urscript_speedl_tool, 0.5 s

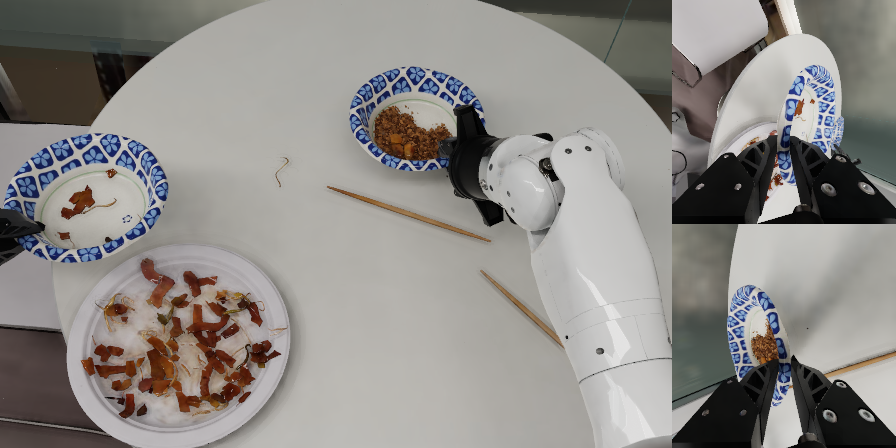R 141 746 580, -31 70 64, 30 71 -63, 8. L -335 678 420, 49 72 49, 50 -70 52, 8. Camera 827, 0 84 54, 100 0 0

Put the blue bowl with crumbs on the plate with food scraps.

speedl(in_tool([-0.019, -0.014, -0.023, 0.00, 0.00, 0.00]), a=5) # right
rq_move(249) # right
speedl(in_tool([0.000, 0.000, 0.000, 0.00, 0.00, 0.00]), a=5) # left
rq_move(231) # left
